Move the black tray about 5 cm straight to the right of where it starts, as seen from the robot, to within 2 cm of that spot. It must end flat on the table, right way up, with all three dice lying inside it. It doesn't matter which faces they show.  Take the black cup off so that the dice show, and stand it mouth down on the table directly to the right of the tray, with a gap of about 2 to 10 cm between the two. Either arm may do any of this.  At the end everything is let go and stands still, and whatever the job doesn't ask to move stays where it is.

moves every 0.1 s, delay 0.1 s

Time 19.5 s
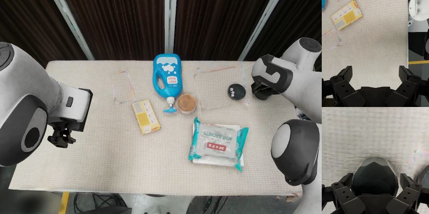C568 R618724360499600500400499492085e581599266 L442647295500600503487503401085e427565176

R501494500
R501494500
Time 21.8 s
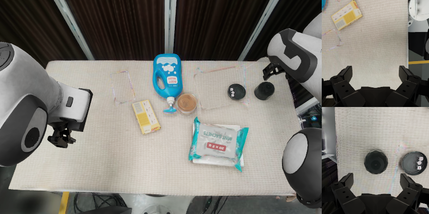C568 R618695361499600500400499492085e578587257 L442647295500600503487503401085e427565176

R501500497
R501499498
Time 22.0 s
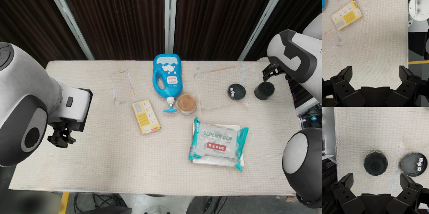C568 R618695360499600500400499492085e578587257 L442647295500600503487503401085e427565176

R500498499
R499498500
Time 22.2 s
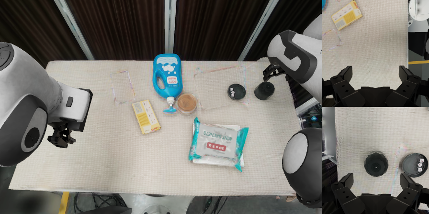C568 R618695360499600500400499492085e578586257 L442647295500600503487503401085e427565176

R499498501
hold
